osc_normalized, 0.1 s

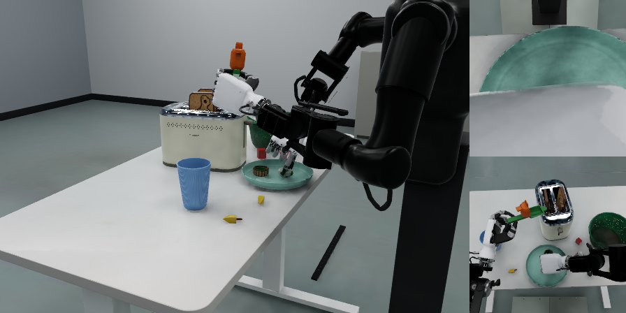R 335 -4 -19, -14 -1 -99, 0 100 -1, 44, tips -45 117 186, -45 180 203, -49 123 148, -68 130 137, -88 137 128. L 430 123 263, 31 -81 49, 87 45 19, 14, tips 36 116 189, 39 168 199, 43 125 148, 65 130 141, 85 134 133. Camera -102 1095 403, 46 -83 -31, -88 -48 0

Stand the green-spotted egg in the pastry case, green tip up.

[-0.042, 0.028, 0.025, 0.051, 0.070, -0.034, -0.08, 0.000, 0.000, 0.000, 0.000, 0.000, 0.000, 0.000, 0.000, 0.000, 0.000, 0.000, 0.000, 0.000, 0.000, 0.000, 0.000, 0.000, 0.000, 0.000, 0.000, 0.000, 1.00, 0.000, 0.000, 0.000, 0.000, 0.000, 0.000, 0.000, 0.000, 0.000, 0.000, 0.000, 0.000, 0.000, 0.000, 0.000]
